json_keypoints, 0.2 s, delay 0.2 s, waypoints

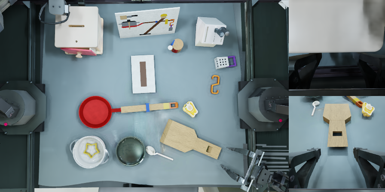R -200 -316 34, 36 79 -50, 91 -41 0, 61. L 377 261 39, -26 3 -97, 3 100 2, 61. Camera 0 2 848, 5 -1 -100, -1 -100 1
{"right": {"points": [-243.1, -411.0, 94.7, -237.3, -299.8, 34.3, -163.1, -333.2, 34.5]}, "left": {"points": [408.4, 258.2, 155.4, 378.9, 301.9, 40.2, 376.1, 220.5, 38.8]}}

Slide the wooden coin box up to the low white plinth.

{"right": {"points": [-242.6, -410.6, 95.1, -237.9, -299.9, 33.5, -163.5, -333.0, 33.6]}, "left": {"points": [356.2, 230.1, 165.9, 328.4, 272.5, 49.8, 325.8, 191.1, 49.2]}}
